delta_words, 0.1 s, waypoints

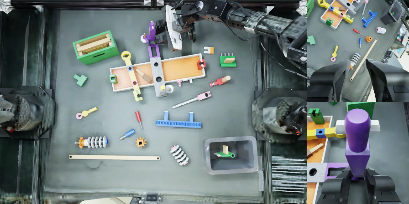R -9 673 284, -68 72 -11, -16 0 99, 18. L -316 396 11, 68 73 -1, 52 -49 -70, 26. Camera 717, 0 100 7, 100 0 0

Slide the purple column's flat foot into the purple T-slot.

R left 1 up 1 near 2 ccw 1 close 18 L down 1 tipaway 0 open 1
